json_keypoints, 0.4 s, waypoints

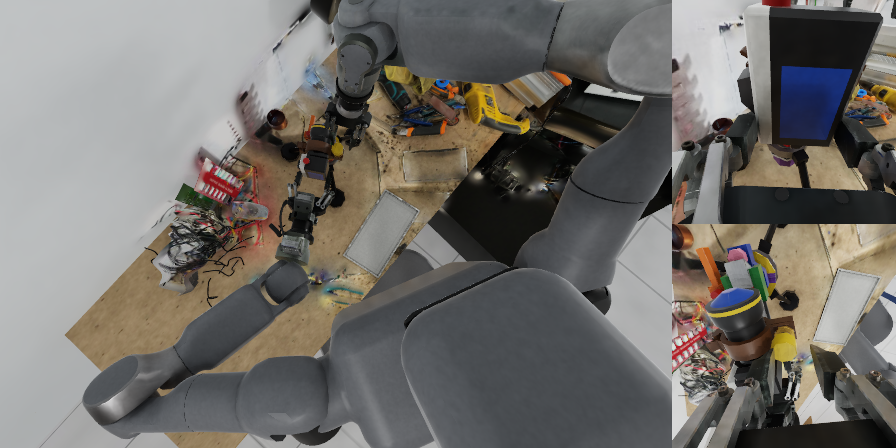R 417 -25 329, -19 19 -96, -64 -77 -3, 37. L 411 45 243, 80 -55 -23, -56 -83 1, 62. Camera 172 95 1094, 11 -5 -99, -39 -92 0
{"right": {"points": [439.8, -48.4, 444.4, 435.4, -3.3, 329.7, 398.8, -47.2, 328.0]}, "left": {"points": [314.9, 111.3, 270.3, 388.1, 11.2, 243.5, 434.3, 79.0, 242.5]}}

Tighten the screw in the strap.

{"right": {"points": [447.3, -41.1, 440.4, 432.3, 1.2, 325.6, 407.2, -49.5, 324.1]}, "left": {"points": [315.4, 111.2, 271.5, 399.5, 27.7, 243.5, 423.1, 62.1, 242.9]}}
